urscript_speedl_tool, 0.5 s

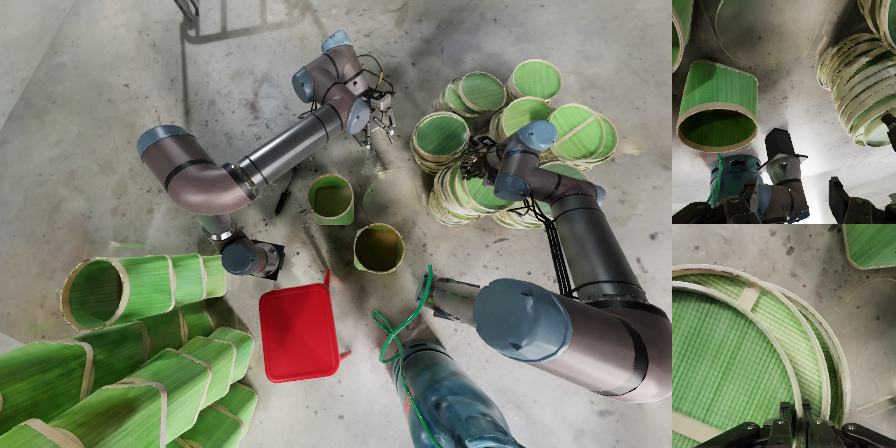R 423 844 319, -8 100 5, -97 -9 23, 11. L 88 679 371, 45 62 -64, 88 -22 42, 59. Camera 1137, -10 98 16, 100 10 0

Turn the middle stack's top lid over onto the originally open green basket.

speedl(in_tool([0.069, 0.109, -0.166, -0.39, 0.03, -0.58]), a=5) # right
rq_move(255) # right
speedl(in_tool([0.000, 0.000, 0.000, 0.00, 0.00, 0.00]), a=5) # left
rq_move(80) # left
